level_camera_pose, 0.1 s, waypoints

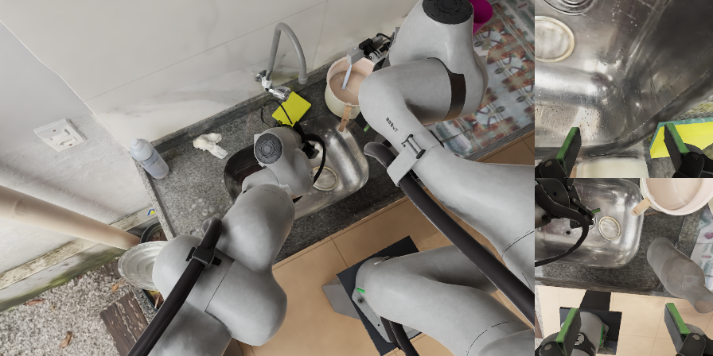R 252 782 379, 0 100 -1, 80 0 60, 91. L 103 1097 456, 30 85 43, -76 -6 64, 90. Camera 1104, 0 96 28, 100 0 0
R563695345500600499580500560091 L526774364530585543424494564090

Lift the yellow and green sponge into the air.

R563695345500600500579500561091 L518774365529585545423493563091
